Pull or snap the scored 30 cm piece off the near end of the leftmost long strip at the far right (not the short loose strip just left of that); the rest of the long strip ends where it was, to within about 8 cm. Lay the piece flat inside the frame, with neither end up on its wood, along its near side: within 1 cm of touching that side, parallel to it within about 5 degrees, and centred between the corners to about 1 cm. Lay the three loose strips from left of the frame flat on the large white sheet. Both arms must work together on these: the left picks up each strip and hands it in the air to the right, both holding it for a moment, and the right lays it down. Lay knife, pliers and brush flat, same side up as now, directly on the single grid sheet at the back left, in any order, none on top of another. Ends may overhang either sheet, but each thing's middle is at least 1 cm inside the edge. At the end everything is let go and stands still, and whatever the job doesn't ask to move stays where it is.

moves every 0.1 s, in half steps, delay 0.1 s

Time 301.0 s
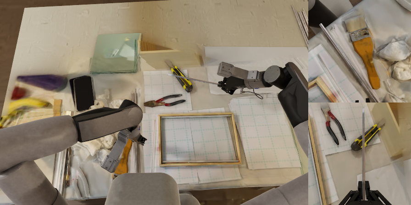C564 R567732382451579536530476592005e617675279 L482740324503600504412500548014e421635286

R560516525495528509496 L493510479488482502500e486516512
R554516520495524509496 L499510480490486499500
R554516522497524508496 L497510480492486501500
R562516525495530509496 L493512477488482502500
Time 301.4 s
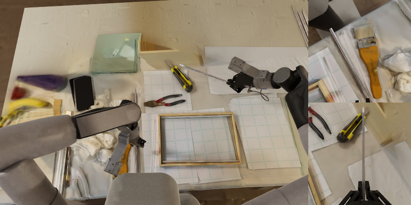C564 R578735386453577543547481586005e618677278 L481742320502600497407503538014e420637288

R554514520497524507496 L491508481490486503500e484518513
R554514520497524508496e504518499 L493508483492486503500e480524515
R560516525496528511496 L502510471488484500500
R554518520497524508496 L499508478490488501500
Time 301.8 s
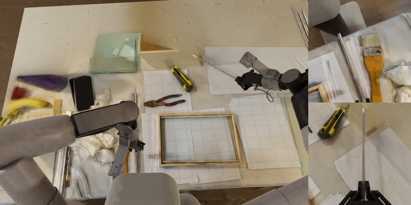C564 R589738391456575549563486576005e618679278 L480744316501600490404503526014e418638289

R554518520497524507496 L497508478490486503500
R560516523495528509496 L498508472488482504500e488518514
R552514521497524507496 L497506478491488505500e482522515
R550516521497524507496 L504506471488488502500
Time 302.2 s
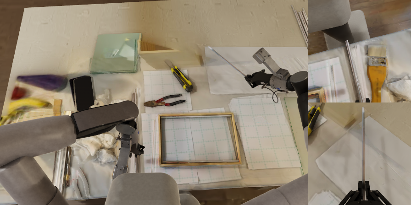C564 R600741395461574555577493564005e618681279 L479745311499599483401502516014e418639290

R554518524495526509496 L506506469488484502500
R552518521497522507496 L500506474490486503500
R530528514499512504496 L499504480494490503500
R513536506498506502496 L500502484494492503500e494508503
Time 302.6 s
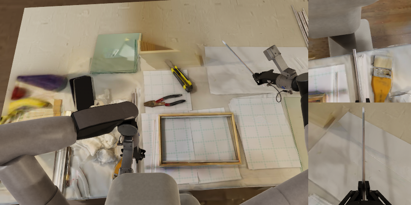C564 R610744399466573559586498551005e617682281 L480746306500597476400501505014e418641291

R507538505 L502502486494494501500e493508505
R505530503500504500496e499518506 L504502487496494499500
R507524503e500518502 L502502490496496501500
R504520499 L501500490496496501500
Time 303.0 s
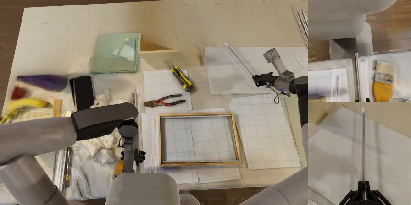C564 R611751400468573560588499548005e617685283 L480746303500596473400500501014e417641292

R504516501 L501500494
R503514504498502502496 L499502494498496500500
R503512504 L499500494
R502512502 L501500494498498500500
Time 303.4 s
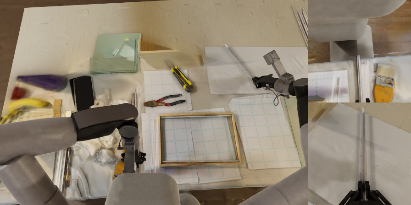C564 R613754400468573560588500547005e616686283 L480747302500596472400500499014e417641292

R500510502 L501500496
R498504502
hold
hold
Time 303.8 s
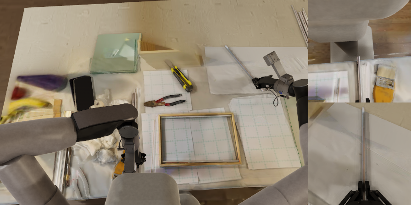C564 R613756400468573560588500547005e616687284 L480747301501596471400500498014e417641292

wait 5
R500498500500502500514
R500498500500502500512
R503474493500500500509 L502518490500498500500
R508456489 L505534481
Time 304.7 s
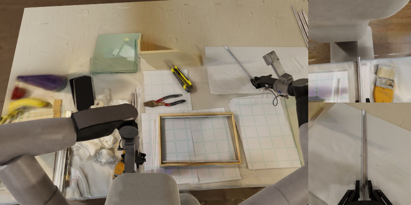C564 R612755400468573560588500547015e616687284 L481747301501596472400500498014e417642292

R508452489 L505536477
R505472493 L504520487e494520517
R505478493 L501512496e490522514
R505478491 L502512500
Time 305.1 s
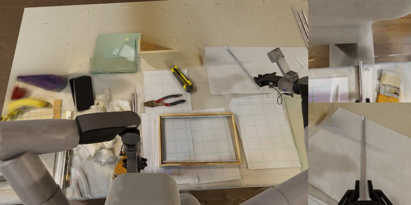C564 R614748399468573560588500547016e618685281 L481753298500596471400499497014e418644294

R505476493 L500512500
R503480495 L500510500
R503484495 L500508500
R503486495 L500508500
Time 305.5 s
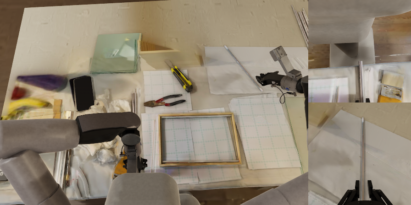C564 R614744398468573560588500547016e618684279 L481754298501596471400500497014e417646296

R503486493 L500508500e493518509
R503486493 L500510500e492520511
R503488495 L504506499
R502494498
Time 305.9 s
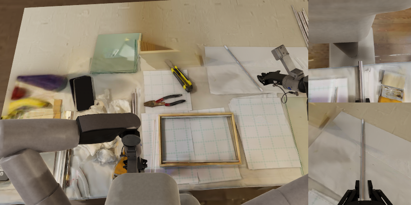C564 R615741397468573560588500547016e619683278 L481756297500596471400500497014e416648297

hold
hold
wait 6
L500500500500498500486
L500500500500498500486
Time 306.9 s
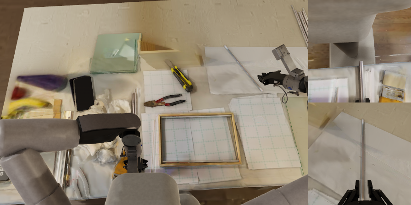C564 R615741397468573560588500547016e619683278 L482756298501596471400500497010e416649297

L500500500498500500494
hold
hold
L497500496
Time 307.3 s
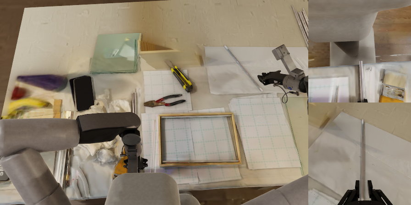C564 R615741397468573560588500547016e619683278 L482756298501596471400500496005e416648297

L497452496
L499404496
L503430508
L501478510
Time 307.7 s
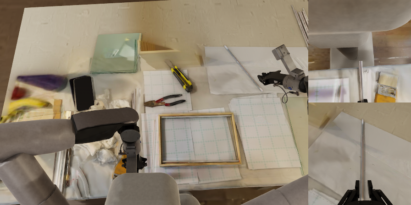C564 R615741397468573560588500547016e619683278 L482746297501595469400499497005e415645293

hold
hold
R477486493504490497513 L492490511508514497496
R453470485505478495513 L487482524513530494496
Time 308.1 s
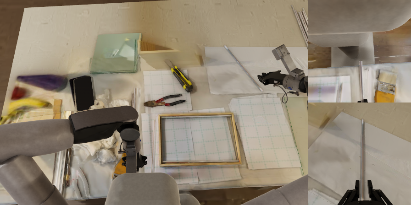C564 R614740396468573560588499548018e619683278 L481744298501596471400500499005e414644292

R439460483505474495508 L491480524515534492496
R441458482505474495500 L495484523515534492496e497482482
R439458481505474495500 L502488516515534492496e506480483
R442456480505474493500 L502492514516534496496
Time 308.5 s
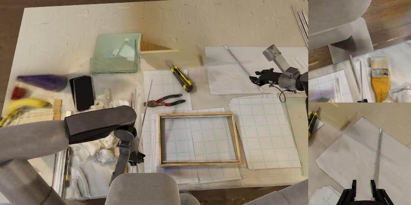C564 R603734392461573556578494562028e620682275 L480741303501598482403505523005e412643289

R440454477503474493500 L507496507514534496496
R442454476503476493500 L513498504512534496496
R463470485503486495500 L510502499506522497496
R463472483501486496500 L512502498504522499496
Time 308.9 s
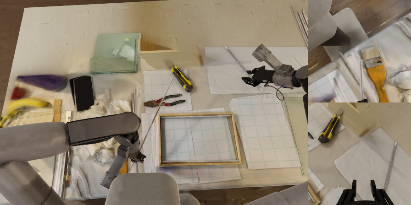C564 R592726388456574550566489574028e620680274 L481740306500600492411504546005e412642289

R453468473501480494500 L512502502508530499496
R461472482501484496500 L512502500506522499496
R459474480501484496500 L512502496504524501496
R449472471501480494500e500500500 L514504502506532501496
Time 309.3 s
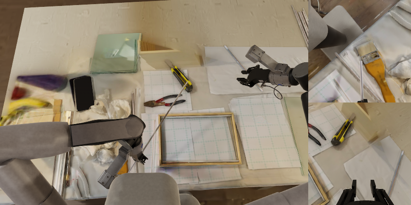C564 R585720384453576546557486581028e620679273 L483741307499600497420501560005e413644291

R459474480501484496500 L512502498502522500496
R460478478499484496500 L512500500502522502496
R451478469499480494500 L513500506507530503496
R456476478501484496500 L512500502504522501496
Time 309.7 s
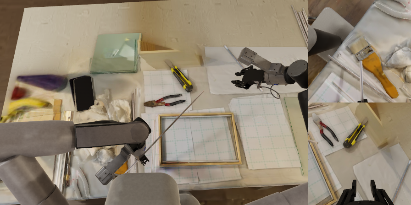C564 R576716378451577540546484587028e620678273 L485741308497600501433497575005e415646294

R460480474501486494500 L510500502502522502496
R450480463499482494500 L511498508505532503496
R459482472499484496500 L510498502503522504496
R462484473499484494500 L508498503500518502496
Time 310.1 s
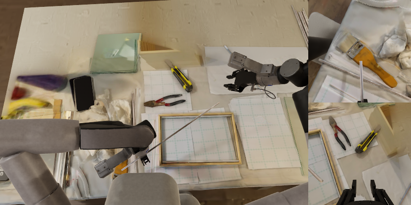C564 R568711372450579535536483592028e620677273 L487740309495600505448493585005e416648297

R450484463499480494500 L505496507503524504496
R457486470501484496500 L507498505502516502496
R461490467499484496500 L507498503500512502496
R453490456499480494500 L503496506500516502496
